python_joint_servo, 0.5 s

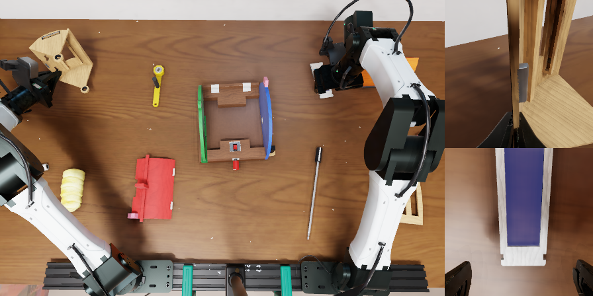R joints -1 138 116 -60 -2 -12, 501 -266 38, 16 3 -99, 17 -99 0, 72. L joints 40 146 102 1 67 38, 525 503 59, 82 -50 -28, -51 -86 3, 3. Camera 63 34 786, 32 0 -95, 1 -100 0
right.servo_j([-0.026, 2.403, 2.016, -1.039, -0.034, -0.211])
right.gripper.move(0.072)
left.servo_j([0.695, 2.551, 1.783, 0.023, 1.162, 0.658])
left.gripper.move(0.003)

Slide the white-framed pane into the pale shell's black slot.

left.servo_j([0.696, 2.539, 1.770, 0.030, 1.168, 0.646])
left.gripper.move(0.000)
